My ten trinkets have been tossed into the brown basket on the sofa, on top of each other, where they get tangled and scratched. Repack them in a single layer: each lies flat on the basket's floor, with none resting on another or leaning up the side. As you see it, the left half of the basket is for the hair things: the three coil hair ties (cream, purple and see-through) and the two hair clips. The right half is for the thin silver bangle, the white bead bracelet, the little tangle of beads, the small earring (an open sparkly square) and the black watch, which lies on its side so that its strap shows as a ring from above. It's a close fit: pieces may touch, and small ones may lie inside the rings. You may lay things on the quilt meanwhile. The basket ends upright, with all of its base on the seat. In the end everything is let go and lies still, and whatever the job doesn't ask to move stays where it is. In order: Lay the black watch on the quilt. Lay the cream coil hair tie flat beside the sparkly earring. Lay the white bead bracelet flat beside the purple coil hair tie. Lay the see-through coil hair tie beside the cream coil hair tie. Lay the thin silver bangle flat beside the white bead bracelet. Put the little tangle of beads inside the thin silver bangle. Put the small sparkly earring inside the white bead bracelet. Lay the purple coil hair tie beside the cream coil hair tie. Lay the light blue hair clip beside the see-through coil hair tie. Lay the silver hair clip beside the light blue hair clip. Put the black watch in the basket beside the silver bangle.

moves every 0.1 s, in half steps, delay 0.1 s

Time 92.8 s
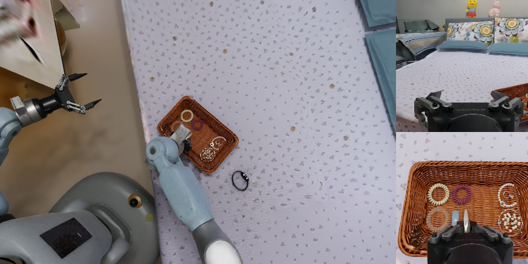C582 R489784287522594526576500435011e516686193 L413730326583529548550501414104e296737223

R500516500
R499516501
R499516501
R499514501
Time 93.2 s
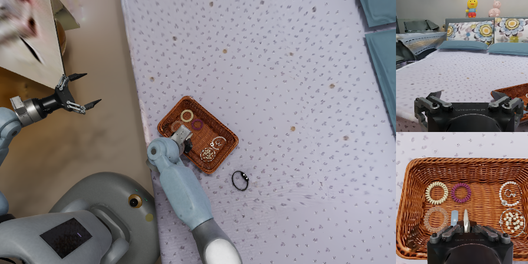C582 R489787287522594526576500435011e516687193 L413730326583529548550501414104e296737223

R499508501
hold
hold
hold
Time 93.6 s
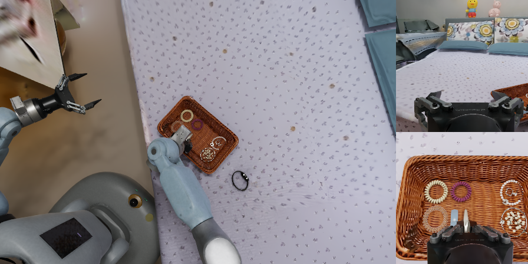C582 R489789287522594526576500435011e515688193 L413730326583529548550501414104e296737223

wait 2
R500500500500500500514
R500498500500500500507
R500494500500500500505
R500490500
R500462500
